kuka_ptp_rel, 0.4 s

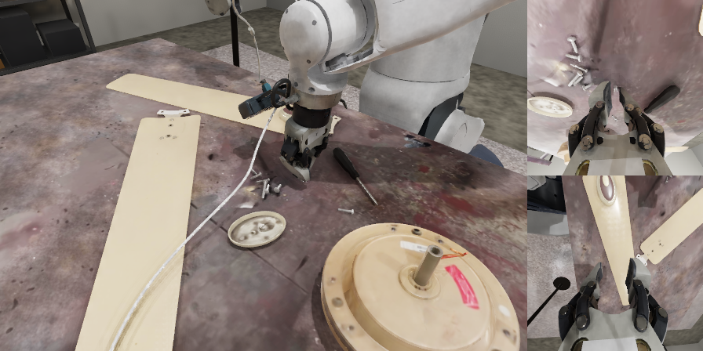R joints -105 63 83 -115 -34 -44 -20, 349 -253 201, 7 41 -91, 97 16 15, 41. L joints 6 -73 19 -72 13 -34 -56, 460 68 18, 0 -10 -100, -100 0 0, 11. Camera 806 355 384, -51 -57 -65, -74 67 0

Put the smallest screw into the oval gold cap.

R: GRIP(41.7)
L: PTP_REL {A1 0.60, A2 -0.23, A3 0.21, A4 0.54, A5 0.72, A6 0.00, A7 0.67}
L: GRIP(11.1)
